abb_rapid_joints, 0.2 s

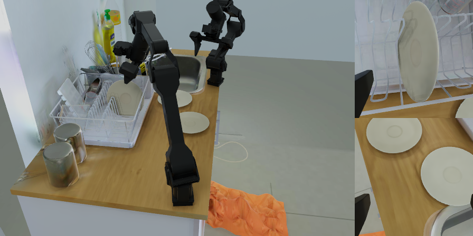R joints 1 19 45 -72 1 1, 38 -261 193, 20 66 -73, 96 -29 0, 86. L joints 16 124 131 -79 -15 -59, 282 3 205, 38 -11 -92, 1 -99 13, 86. Camera -149 1124 794, 18 -81 -55, -98 -22 0
T_ROB_R: MoveAbsJ [0.8,19.3,45.1,-72.4,0.8,1.1], vmax, fine, tool0;
T_ROB_R: g_MoveTo 86.0;
T_ROB_L: MoveAbsJ [15.8,124.1,131.1,-79.5,-15.4,-58.5], vmax, fine, tool0;
T_ROB_L: g_MoveTo 86.0;

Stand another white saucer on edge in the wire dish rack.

T_ROB_L: MoveAbsJ [14.2,117.1,118.9,-70.1,-18.1,-46.8], vmax, fine, tool0;
